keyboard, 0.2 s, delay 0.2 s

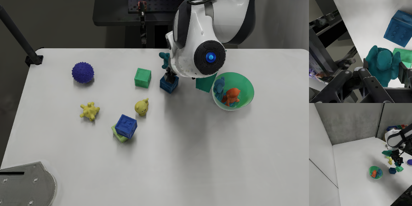R 58 676 503, -16 81 56, -38 48 -79, 46. Camera 836, 0 89 46, 100 0 0

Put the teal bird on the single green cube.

> a23 f13 w3 k1 e2 j3 x40
